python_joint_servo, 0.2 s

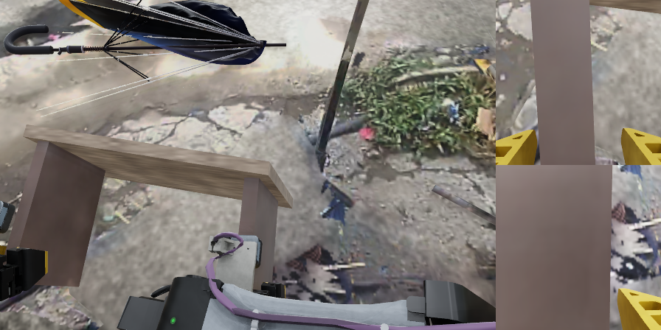R joints 78 116 91 -77 36 85, 165 3 105, 53 -28 -80, -13 -96 25, 55. L joints 40 55 40 -54 35 40, 209 364 135, 59 -25 -77, -17 -97 18, 55. Camera 3 -1 704, 55 2 -83, 1 -100 -2
right.servo_j([1.356, 2.023, 1.592, -1.344, 0.620, 1.483])
right.gripper.move(0.055)
left.servo_j([0.697, 0.957, 0.697, -0.947, 0.602, 0.693])
left.gripper.move(0.055)

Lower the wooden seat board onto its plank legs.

right.servo_j([1.344, 2.000, 1.671, -1.387, 0.665, 1.491])
right.gripper.move(0.083)
left.servo_j([0.703, 0.985, 0.755, -1.000, 0.601, 0.684])
left.gripper.move(0.083)
